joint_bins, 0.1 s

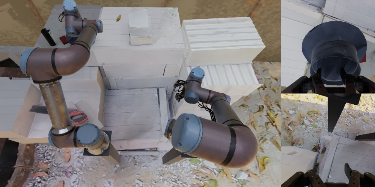R joints 72 -109 146 -127 -90 -33, 301 -267 578, 0 0 -100, -27 96 0, 66. L joints 92 -58 74 -137 -80 -15, 820 520 761, 51 20 -83, -35 94 0, 52. Camera -199 48 1537, 49 -1 -87, 2 -100 2

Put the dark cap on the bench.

128 128 128 128 128 128 193 124 121 137 126 129 127 37
